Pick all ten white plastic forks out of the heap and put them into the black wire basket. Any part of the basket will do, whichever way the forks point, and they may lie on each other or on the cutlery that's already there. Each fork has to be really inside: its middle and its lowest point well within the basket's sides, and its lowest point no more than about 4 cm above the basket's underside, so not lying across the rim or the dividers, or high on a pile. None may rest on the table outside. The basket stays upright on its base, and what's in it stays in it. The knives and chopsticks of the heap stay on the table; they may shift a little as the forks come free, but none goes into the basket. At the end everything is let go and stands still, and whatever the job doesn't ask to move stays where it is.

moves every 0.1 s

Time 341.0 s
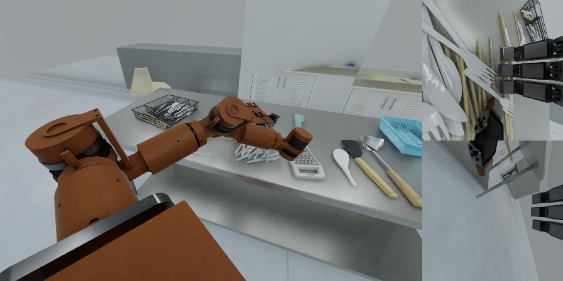C535 R657686220539580545429495571114e564646154 L547626448496600505407495536022e503569371 E553535

L500502500500500500494
L500501500500500500496
L500502500500500500495
L500501500
L500499500
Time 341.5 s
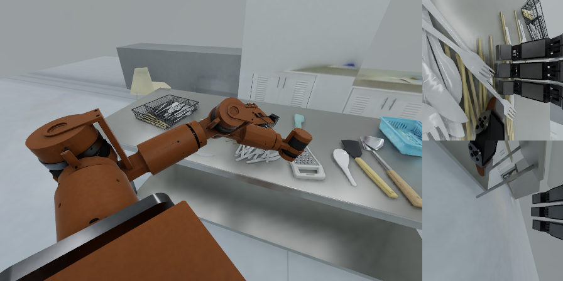C535 R657686220539580545429495571114e564646154 L547627448496600506407495536013e503570370 E553535

L500498500
L500497500
L503497499
L506497498
L504496498
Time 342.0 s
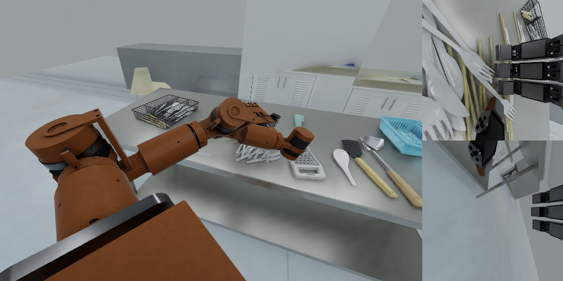C535 R657686220539580545429495571114e564646154 L548626448496600505407494536013e503569370 E553535

L501495499
L500490500
L500487500
L500486501
L500486501
